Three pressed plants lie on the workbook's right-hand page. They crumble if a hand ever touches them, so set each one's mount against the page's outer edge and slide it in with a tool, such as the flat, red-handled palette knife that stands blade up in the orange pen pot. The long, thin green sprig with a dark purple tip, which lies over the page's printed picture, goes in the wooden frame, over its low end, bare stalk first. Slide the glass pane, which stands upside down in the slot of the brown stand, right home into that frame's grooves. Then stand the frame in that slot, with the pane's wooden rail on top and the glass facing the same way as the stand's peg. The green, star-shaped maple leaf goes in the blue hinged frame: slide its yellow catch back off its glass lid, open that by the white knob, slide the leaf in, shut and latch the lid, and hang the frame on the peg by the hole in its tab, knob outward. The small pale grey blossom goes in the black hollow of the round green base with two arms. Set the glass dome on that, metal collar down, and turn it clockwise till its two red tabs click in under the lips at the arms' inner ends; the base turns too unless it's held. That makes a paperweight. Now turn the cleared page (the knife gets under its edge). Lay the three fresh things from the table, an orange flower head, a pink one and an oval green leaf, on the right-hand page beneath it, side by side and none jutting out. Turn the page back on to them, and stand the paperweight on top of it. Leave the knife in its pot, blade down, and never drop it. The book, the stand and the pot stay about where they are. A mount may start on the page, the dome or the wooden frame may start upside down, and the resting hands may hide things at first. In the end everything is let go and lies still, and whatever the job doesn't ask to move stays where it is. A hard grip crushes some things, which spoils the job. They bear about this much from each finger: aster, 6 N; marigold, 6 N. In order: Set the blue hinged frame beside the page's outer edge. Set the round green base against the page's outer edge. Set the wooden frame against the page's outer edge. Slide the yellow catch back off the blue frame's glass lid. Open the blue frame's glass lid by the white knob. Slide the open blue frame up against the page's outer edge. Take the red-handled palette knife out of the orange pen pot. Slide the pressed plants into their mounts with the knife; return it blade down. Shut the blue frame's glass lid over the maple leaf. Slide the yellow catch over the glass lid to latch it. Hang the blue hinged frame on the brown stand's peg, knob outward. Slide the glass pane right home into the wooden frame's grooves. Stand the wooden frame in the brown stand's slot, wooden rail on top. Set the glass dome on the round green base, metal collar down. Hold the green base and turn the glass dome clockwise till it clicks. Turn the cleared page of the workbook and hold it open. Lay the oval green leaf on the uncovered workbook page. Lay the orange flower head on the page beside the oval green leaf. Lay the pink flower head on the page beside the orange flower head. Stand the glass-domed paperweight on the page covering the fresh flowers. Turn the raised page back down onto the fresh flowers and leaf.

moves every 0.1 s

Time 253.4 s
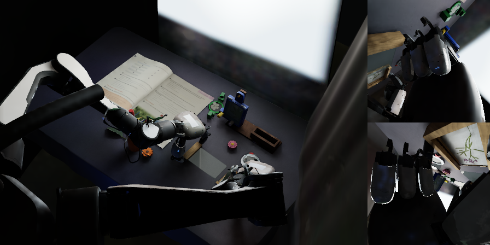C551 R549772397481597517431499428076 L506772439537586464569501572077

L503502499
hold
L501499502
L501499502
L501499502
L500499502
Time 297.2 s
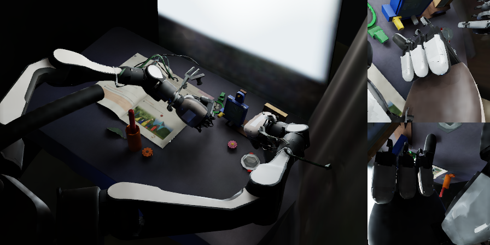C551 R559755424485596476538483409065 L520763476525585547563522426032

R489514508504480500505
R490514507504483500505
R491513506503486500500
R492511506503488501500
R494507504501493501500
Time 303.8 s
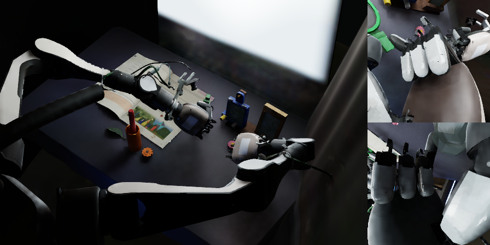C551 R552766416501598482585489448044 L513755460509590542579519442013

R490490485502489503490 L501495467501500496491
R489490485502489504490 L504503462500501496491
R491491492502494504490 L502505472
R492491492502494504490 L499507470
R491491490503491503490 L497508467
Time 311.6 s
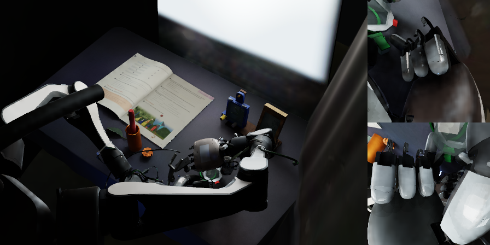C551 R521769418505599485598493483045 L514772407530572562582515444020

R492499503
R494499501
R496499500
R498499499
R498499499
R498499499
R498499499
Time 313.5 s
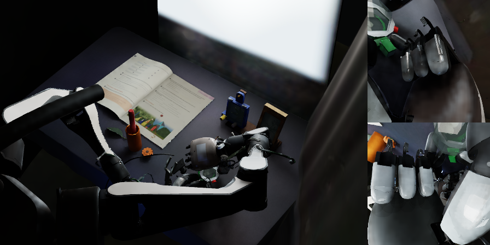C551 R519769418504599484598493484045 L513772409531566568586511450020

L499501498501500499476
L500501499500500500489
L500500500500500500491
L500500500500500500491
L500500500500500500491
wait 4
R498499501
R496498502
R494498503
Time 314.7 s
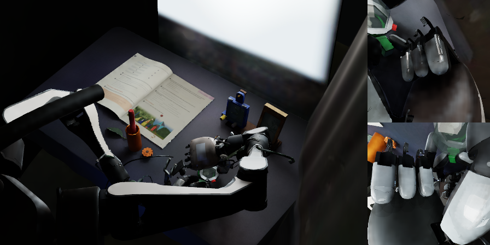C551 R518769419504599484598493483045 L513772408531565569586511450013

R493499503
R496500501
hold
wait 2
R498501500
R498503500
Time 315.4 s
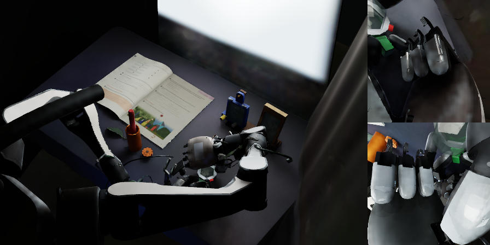C551 R517769419504599485598493483045 L513772408531565569586511450013

R498505500
R499507500
R499505500
R500503500
hold
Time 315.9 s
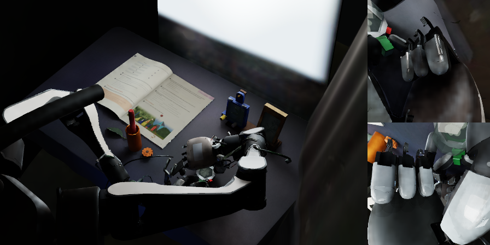C551 R516770419503599485598494483045 L513772408531565569586511450013

hold
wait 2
R500501500500500499517
R500501500500500499517
R500501500500500500512
R501500500500500500507
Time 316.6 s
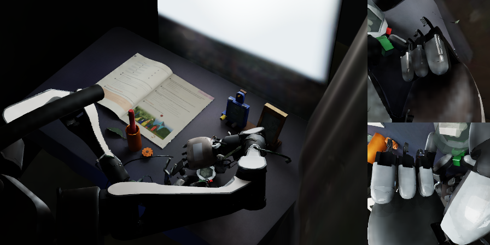C551 R516770420504599485598494483048 L513772408531565569586511450013

R500500499500500500506
R500500499500500500505
R501500499500500500505
R501503500500500500506
R501506500500500500506
R500506499500500500506
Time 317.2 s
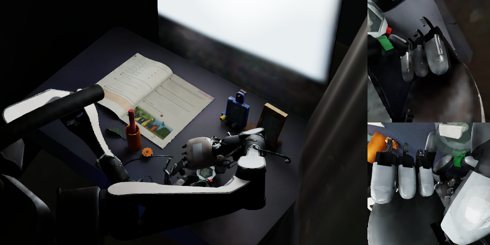C551 R516770420503599485598495483050 L513772408531565569586511450013

R500504499499500499505
R500503499499500499505
R500503499500499499505
R500503499500499499505
R500503499499500499505
R500503499
R500503499
R500503499
R501501499
R501500499
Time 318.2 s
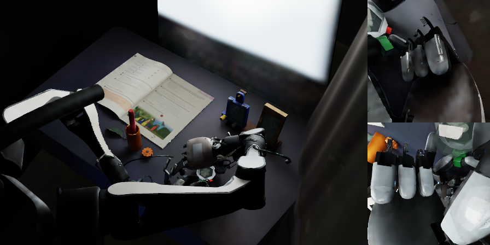C551 R516770420503599485598495483051 L513772408531565569586511450013

R501500499500500499460
R502500499500500499460
R503500499500500499460
R502501499500500499460
R502501499500500499460
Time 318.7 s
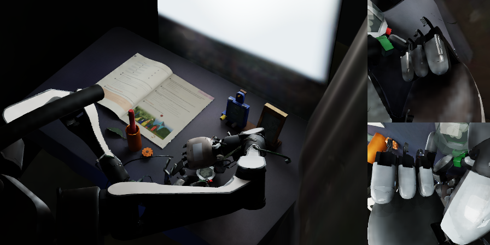C551 R516770420503599485598494483045 L513772408531565569586511450013

R502500499
R502501499
R502500499
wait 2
R501501500500507500490
R501501500500513500490
R502500500500517500490
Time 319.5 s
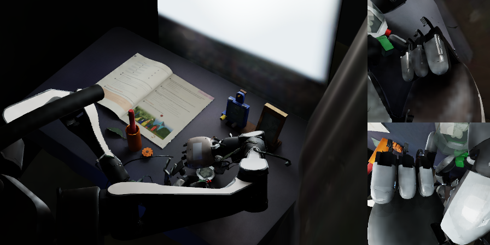C551 R516770420501599485596495473045 L513772408531565569586511450013

R502500499500517499490
R503500499500517499490
R502500499500517499490
R502501499500518500490
R502501499500518500490
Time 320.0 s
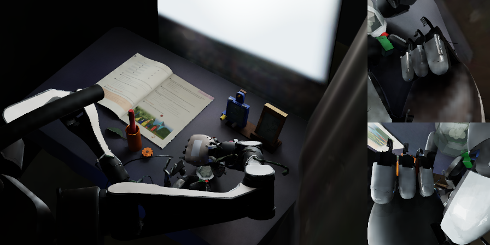C551 R517770420497599485584495446045 L513772408531565569586511450013

R501501498499517500490
R501500498499517499490
R501501499500518499490
R501501499500518500490
R499501498499518501490
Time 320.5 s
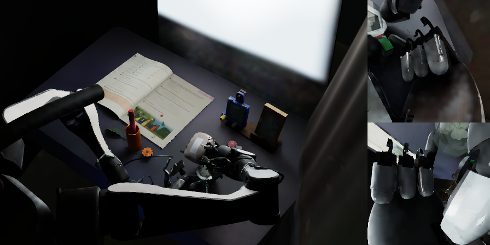C551 R517770420493599487565495425045 L513772408531565569586511451013

R499501498499518501490
R498501498499517501490
R498501498498517501490
R497501498498518501490
R496501498498518502490 L500500498
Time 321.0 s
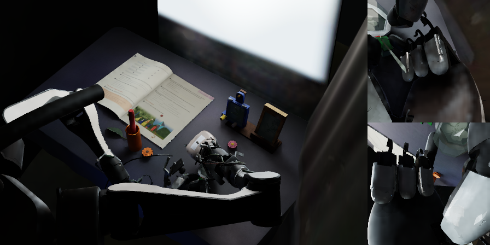C551 R519770421493599490542494409045 L513772410530565570587511452013

R494501497498511503490 L500500497
R493501498498505504490 L501501496
R494501499499503504490 L501501496
R495501500499503504490 L500501497
R495501499499503504490 L500501497
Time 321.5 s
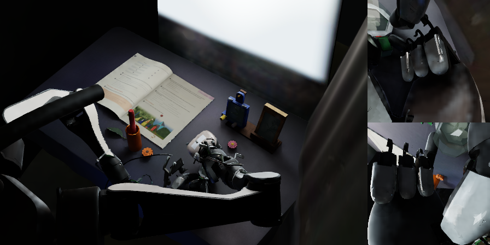C551 R520770420493599491536494407045 L513772410530565570587511452013

R495501499499502504490 L501500497
R495501500499502503490 L501500497
R496501500 L500501497
R495501500 L500501497
R495500500 L501501497
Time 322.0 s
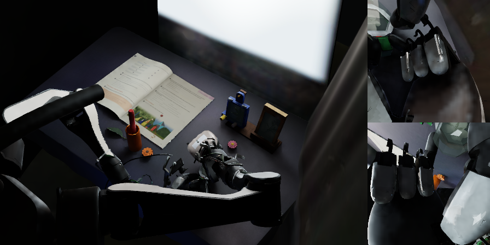C551 R520770420492599490535494407045 L513772410530565570587511452013

R496500500 L501500497
R496500500500500502514 L500500497500501500514
R495500500500500502510 L500500497500501500508
R496500500500500501520 L501500497500501500520
R496500500500499500518 L501499498500501500518
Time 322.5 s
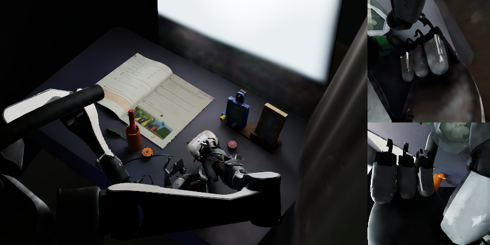C551 R518770420488599490533494406050 L513772408532565569586511450019

R500497501500496499517 L499497500500500500514
R505493501500495499513 L497494506500498500510
R513485504502492497510 L493482507500498500507
R518479506503490497507 L490471508501498499505
R529471510505487496506 L488457513499495498500
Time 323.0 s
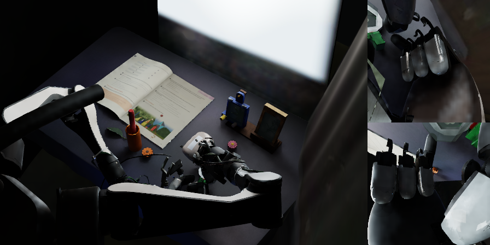C551 R515769417487598483545491411060 L511768405532567567585512448027

R537467511505484496505 L486450516497492498500
R533473511505487497495 L486452518496491499493
R525482511505492497494 L487457518496491499493
R517489508503494498500 L488461518496491499500
R510492505502496499500 L492475515498493499500
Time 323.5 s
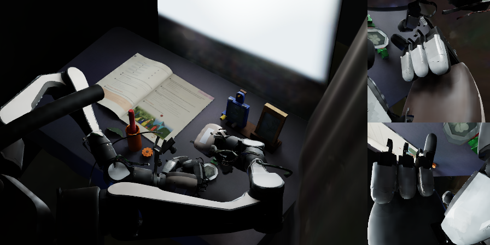C551 R524761420492598484561492421061 L507745409527571565590506457026

R507494505502497499491 L491476518498493499500
R507495505502498499491 L488472523497492500500
R507495504502498499494 L485468527497490500500
R506495503 L491475522499492498500
R506495504502497499500 L488481525498493499500
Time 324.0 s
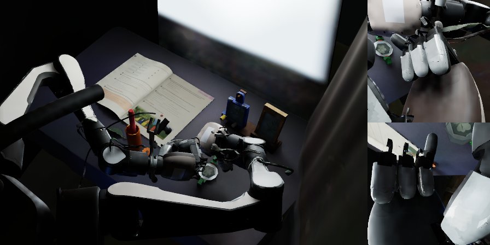C551 R525760421493598484563492423053 L503733415522574564593503464025

R506495505502496499500 L484482531497492500500
R506495506503497499500 L482477538497490500500
R506495505503498499500 L488482530500492499500
R505495504 L487485530499492499490
R505496505502498500500 L483487534497491500490
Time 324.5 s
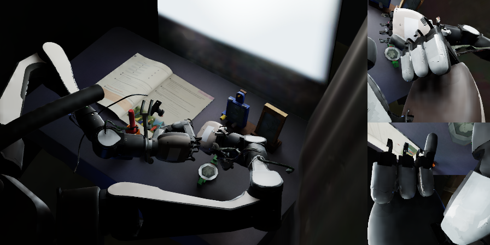C551 R525760423493599485566493425053 L498727425516578560596501473020

R504496506503497500500 L481483539496491499493
R505496505503498499500 L486486533499492499500
R502496506503499499500 L485488534499492500500
R500496508504499500500 L483488536497491500500
R498497509504499500500 L480485540497491499500
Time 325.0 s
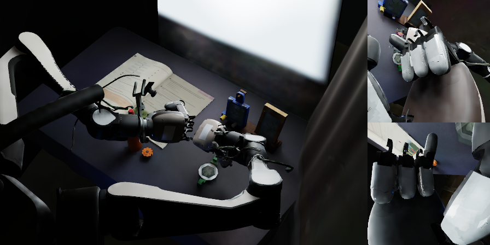C551 R523760425492599488567496426053 L492721437512582556598499481016

R500497506503499500500 L484489533499492499500
R494498513506499501495 L482494533498491500500
R487500521510500502495 L480496536496491500500
R480502525511500502500 L478494541496491499500
R486502515506499501500 L482495534499491499500
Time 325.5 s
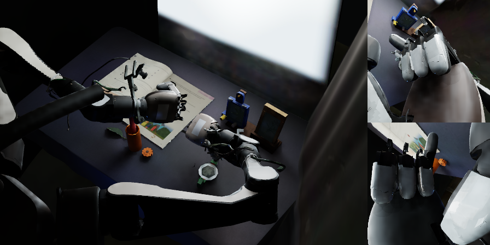C551 R516760433489599500567507426049 L485718450508585553599497490016

R485501516506498502500 L481500534499491500500
R483500522510499502500 L479504536497491500500
R480501526511499503500 L477505540497491500500
R485501516507499502500 L480501534499491500500
R485501517508499502492 L480503534499491500493
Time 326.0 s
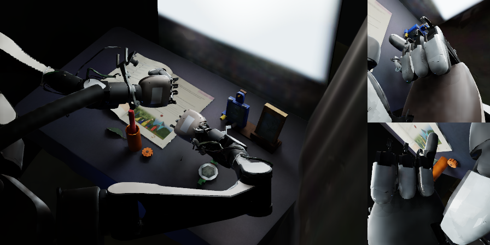C551 R507762442485598511567519428048 L479720462504588548600496500014

R483500523511499502492 L478506536497491500493
R480501527511499502495 L475507540498491500500
R484500518507499502500 L480503532500492500500
R484501518508499502500 L479503533500492501500
R485501523510499502500 L478506535498492500500
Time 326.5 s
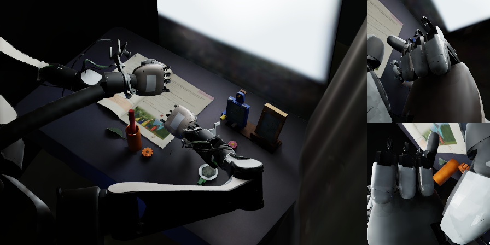C551 R499763450481596523566529431042 L473723473501590543600495509007

R483503526511500502500 L475508539497491500500
R487501518508499501500 L480503532500493501500
R492506510504499501500 L479504532500492500500
R499510508504500500500 L477509532498492499500
R503514508503501499500 L474512537498491501500
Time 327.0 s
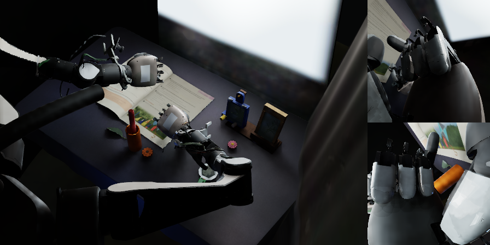C551 R492768456478593530565537434042 L465729485499594534598495518007

R504508506503500498500 L480505529501493502500
R504499505503500499500 L480508528500493500500
R504499503 L478516528498492499500
R505499502 L475520532499492501500
R505499502 L482510525502494501500
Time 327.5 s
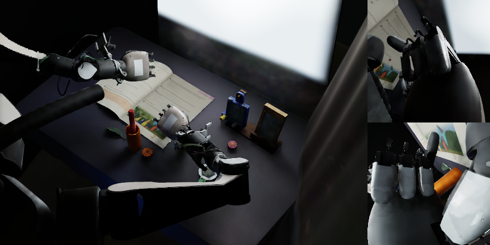C551 R492769457478592532565539434042 L457737496495596528596497529007

R505499502 L484511522502494501500
R505499502 L482519521499493499500
R504499502 L479526522498493500500
R504500501 L484514520501495501500
R504500501 L486512520501495500494
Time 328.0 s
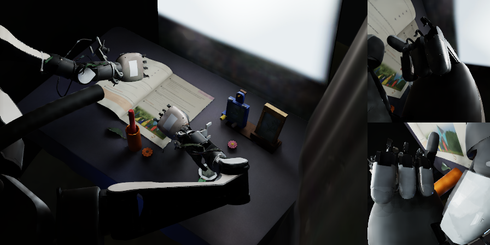C551 R492769457478592532565539435042 L450747502493597523593498537005

R503500501 L484518521499493499494
R503500500 L479524524499493500500
R503500500 L486515518500495500500
R502500500 L487514518501496500500
R502500500 L487517518499494499500
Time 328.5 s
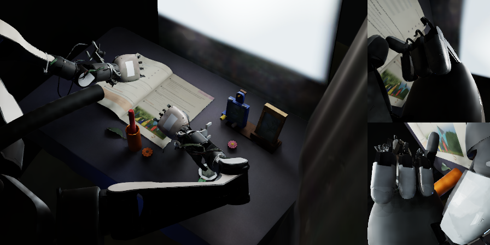C551 R493769458478592533565539435042 L444757509492598518590499544000

L485519519500495500500
L487515517500496499500
L492512512
L496509509
L499508506
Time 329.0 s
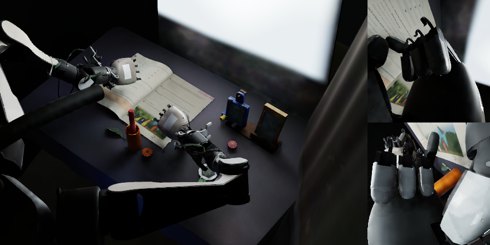C551 R493769458478592533565539435042 L440765512491599514587501549000

L499506505
L498504506502499499500
L498503507
L498503506
L498503506
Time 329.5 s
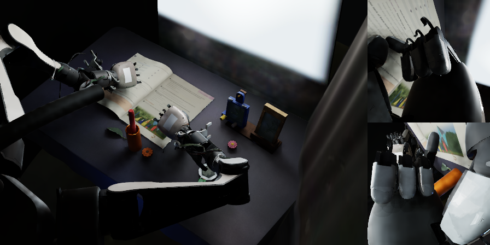C551 R493769458478592533565539435042 L440770512491599514587501549000

L499501505
L499498506
L499495506
L498494506
L498494506
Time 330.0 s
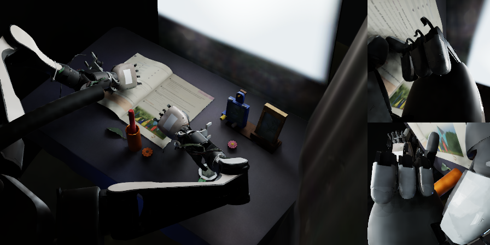C551 R493769458478592533565539435042 L440771512491599514587501549000

L498494506
L498496504
L499498503
L499499502
hold
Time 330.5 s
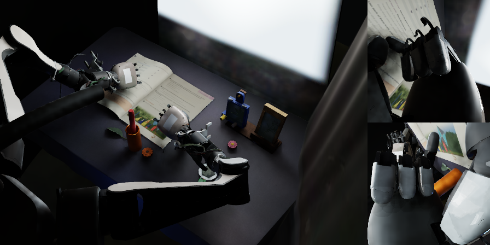C551 R493769458478592533565539435042 L440771513492598515587500549000

hold
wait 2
L500503500
L500506500
L500505500
L501507499
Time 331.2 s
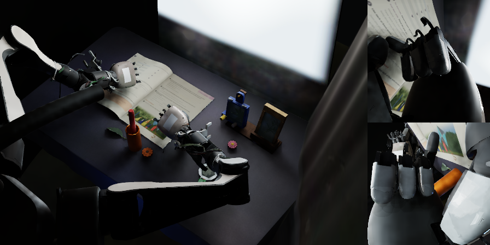C551 R493769458478592533565539435042 L439771514492598516587499550000

L502508498
L502507498
L502507498
L501508498
L501507498
